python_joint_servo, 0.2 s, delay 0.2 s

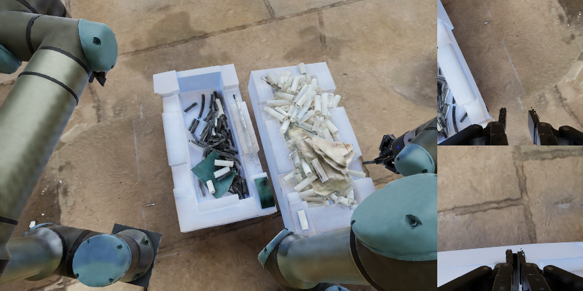R joints 52 -79 120 -132 -90 -145, 454 -468 231, 0 0 -100, -95 -30 0, 8. L joints 92 -95 101 -97 -90 4, 445 430 454, 0 0 -100, 2 100 0, 30. Camera 107 15 1056, 33 7 -94, 20 -98 0
right.servo_j([0.901, -1.383, 2.101, -2.296, -1.569, -2.536])
right.gripper.move(0.008)
left.servo_j([1.614, -1.662, 1.771, -1.686, -1.576, 0.074])
left.gripper.move(0.030)

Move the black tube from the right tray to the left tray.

right.servo_j([0.900, -1.406, 2.086, -2.260, -1.569, -2.538])
right.gripper.move(0.000)
left.gripper.move(0.029)
